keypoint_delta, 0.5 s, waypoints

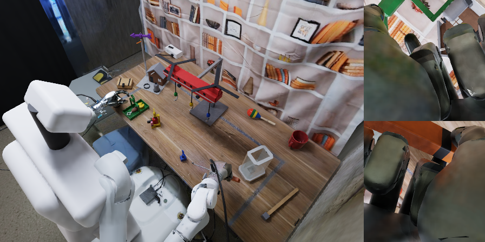R 184 1047 468, 35 94 6, -52 25 -82, 13, tips -38 -151 239, -39 -173 240, -18 -139 143, 9 -133 147, 29 -139 138. L -344 1068 984, 99 14 -7, 7 -2 100, 34, tips -14 152 233, -15 194 232, 1 151 133, 23 148 131, 42 154 122. Camera 1185, 0 80 60, 100 0 0

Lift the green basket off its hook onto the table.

R534568446413521495419507520t500500500i500500500r500500500 L500500500500500504500500495t500500500i500500500
